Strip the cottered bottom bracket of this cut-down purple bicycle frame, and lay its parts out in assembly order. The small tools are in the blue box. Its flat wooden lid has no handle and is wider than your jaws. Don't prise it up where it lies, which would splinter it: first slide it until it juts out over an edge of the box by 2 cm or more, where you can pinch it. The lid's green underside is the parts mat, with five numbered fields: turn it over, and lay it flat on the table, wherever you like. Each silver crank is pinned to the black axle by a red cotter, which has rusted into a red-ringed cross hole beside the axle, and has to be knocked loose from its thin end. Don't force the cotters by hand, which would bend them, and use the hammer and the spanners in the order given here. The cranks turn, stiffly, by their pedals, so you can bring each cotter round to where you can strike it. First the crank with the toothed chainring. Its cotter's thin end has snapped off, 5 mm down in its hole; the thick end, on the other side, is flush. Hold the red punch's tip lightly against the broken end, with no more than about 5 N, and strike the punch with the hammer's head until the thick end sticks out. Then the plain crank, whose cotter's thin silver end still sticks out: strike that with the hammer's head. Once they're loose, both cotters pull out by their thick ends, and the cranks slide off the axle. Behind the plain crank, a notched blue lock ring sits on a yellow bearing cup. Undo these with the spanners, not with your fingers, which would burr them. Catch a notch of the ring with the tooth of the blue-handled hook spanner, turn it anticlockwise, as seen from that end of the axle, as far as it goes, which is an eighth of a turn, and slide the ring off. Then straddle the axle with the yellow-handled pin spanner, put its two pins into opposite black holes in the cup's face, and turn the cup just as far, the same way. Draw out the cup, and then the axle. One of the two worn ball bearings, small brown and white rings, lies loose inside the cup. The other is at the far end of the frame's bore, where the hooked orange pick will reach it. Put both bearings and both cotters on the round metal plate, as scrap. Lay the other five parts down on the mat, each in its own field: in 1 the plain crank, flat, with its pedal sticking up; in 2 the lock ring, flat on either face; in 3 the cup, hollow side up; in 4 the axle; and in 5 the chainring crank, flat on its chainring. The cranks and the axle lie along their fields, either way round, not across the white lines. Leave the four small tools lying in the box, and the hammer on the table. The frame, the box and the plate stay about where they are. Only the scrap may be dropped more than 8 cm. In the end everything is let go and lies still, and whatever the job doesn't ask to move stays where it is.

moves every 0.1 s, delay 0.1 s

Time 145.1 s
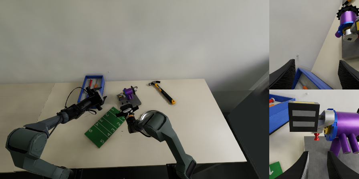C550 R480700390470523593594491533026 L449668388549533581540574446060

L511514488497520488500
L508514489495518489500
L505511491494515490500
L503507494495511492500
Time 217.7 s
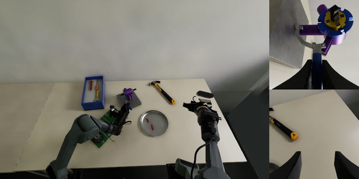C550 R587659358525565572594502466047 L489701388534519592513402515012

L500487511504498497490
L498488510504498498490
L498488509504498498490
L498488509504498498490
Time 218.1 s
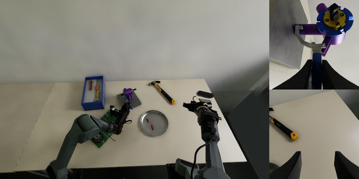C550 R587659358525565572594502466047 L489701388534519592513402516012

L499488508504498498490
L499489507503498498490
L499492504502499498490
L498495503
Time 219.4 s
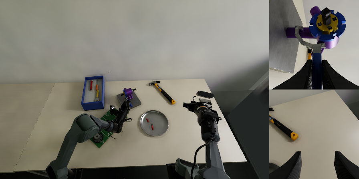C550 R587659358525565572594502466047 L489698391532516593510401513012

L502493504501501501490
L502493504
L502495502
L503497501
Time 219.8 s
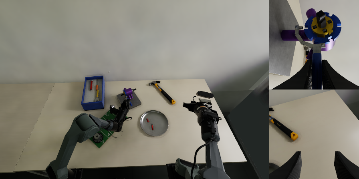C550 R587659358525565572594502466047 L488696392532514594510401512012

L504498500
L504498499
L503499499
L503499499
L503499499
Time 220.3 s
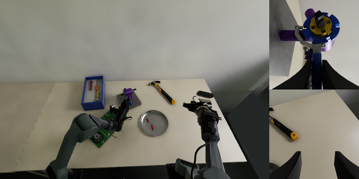C550 R587659358525565572594502466047 L489696392532514594510401512012

L502499500
hold
hold
hold
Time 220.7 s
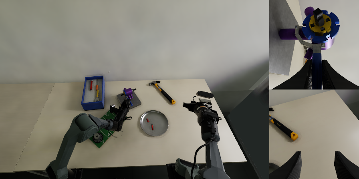C550 R587659358525565572594502466047 L489696392533515593511401512012

hold
L499499500
L499498501
L499497501
L499497501
L500497501
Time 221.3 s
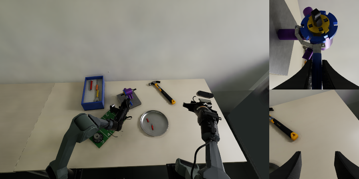C550 R587659358525565572594502466047 L489695393533515593511401512012

L500497500
L500498500
hold
hold
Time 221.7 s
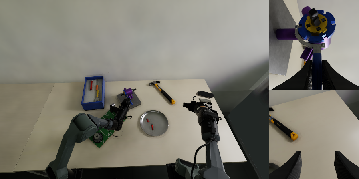C550 R587659358525565572594502466047 L489694393533515593511401512012

hold
L499496501495499497490
L498492502489499494490
L497489503483499491490
L497487504481499489490
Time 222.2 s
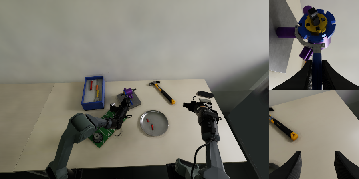C550 R587659358525565572594502466047 L489693393534521592509402519012

L497487504480500489490
L497488504479500489490
L498487504479500488490
L497487504479500487490
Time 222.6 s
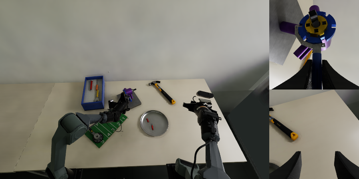C550 R587659358525565572594502466047 L488688394537539584498410543012

L497488505479500487490
L496488506479500488490
L496489506479500488490
L496489506480500488490
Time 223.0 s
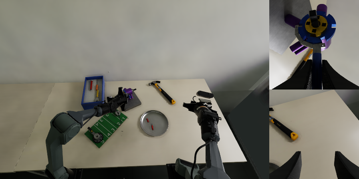C550 R587659358525565572594502466047 L487685396543552574488422562012

L496491506481499489490
L496493506482499490490
L497495505486499492490
L497496505487500493490
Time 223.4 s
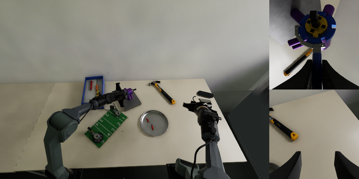C550 R587659358525565572594502466047 L486682398549560563480437575012

L497495506485500492490
L498496505488499493490
L499498503493498495490
L500499502497498496490
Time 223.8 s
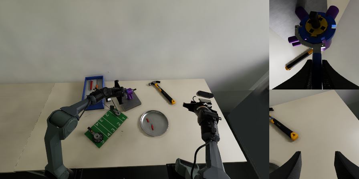C550 R587659358525565572594502466047 L485681399552564556479446581012

L500499501498498497490
L501499501498498497490
L501500501498498498490
L501500501498498498490
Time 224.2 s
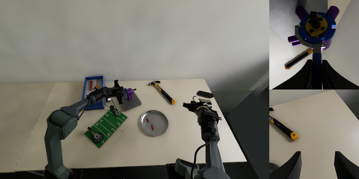C550 R587659358525565572594502466047 L485681400553564556478447582012

hold
hold
hold
hold
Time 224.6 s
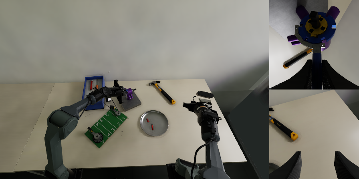C550 R587659358525565572594502466047 L485681400553564556475448582012

hold
L504500496505500503490
L507500493510500505490
L505501492510500505490
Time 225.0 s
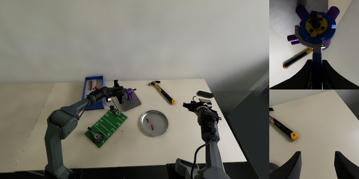C550 R587659358525565572594502466047 L485681400551563558475446580012

L505501491507501504490
L504502491504501502490
L504502489503501502490
L502501484500501501490
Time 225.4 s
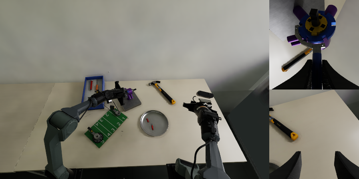C550 R587659358525565572594502466047 L486682399549561562476441577012

L501500479497502500490
L495495475493502498490
L489490472490502495490
L484486474496506502490
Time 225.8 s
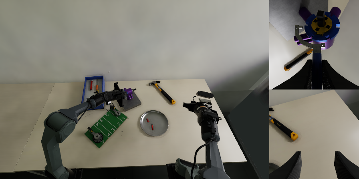C550 R587659358525565572594502466047 L485680394551562560474444579012

L478490480503510511490
L473495485508512518490
L471497488510512521490
L469500491510512522490
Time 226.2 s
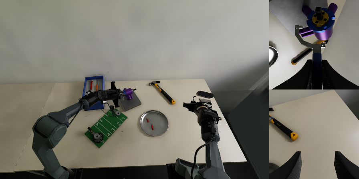C550 R587659358525565572594502466047 L479673388551564558488439579012

L468502494510511522490
L466505498510510523490
L466506501510510523490
L465509504510510524490
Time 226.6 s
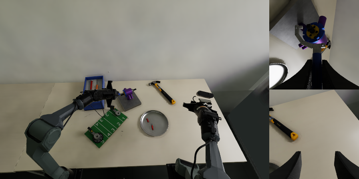C550 R587659358525565572594502466047 L469671388542568560510430571012

L465510506510509524490
L466512508509509524490
L466513510509509525490
L467513511508509525490
